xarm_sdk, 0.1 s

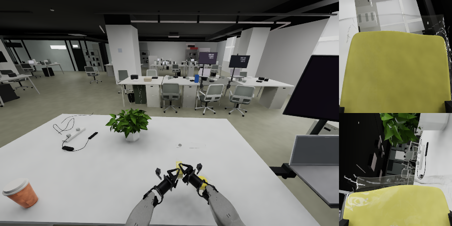R 666 -14 169, 68 73 13, 18 1 -98, 66. L 634 -2 162, 67 -73 14, -19 1 98, 66. Base. Camera 147 59 821, 89 0 -45, 0 -100 1
right.set_servo_cartesian([666.2, -13.8, 169.2, -82.7, -7.0, -43.9])
right.set_gripper_position(627)
left.set_servo_cartesian([633.7, -2.3, 162.2, 82.2, -7.3, 43.2])
left.set_gripper_position(625)
base.move(0.0, 0.0, 0.0)

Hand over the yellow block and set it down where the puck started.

right.set_gripper_position(247)
left.set_gripper_position(236)
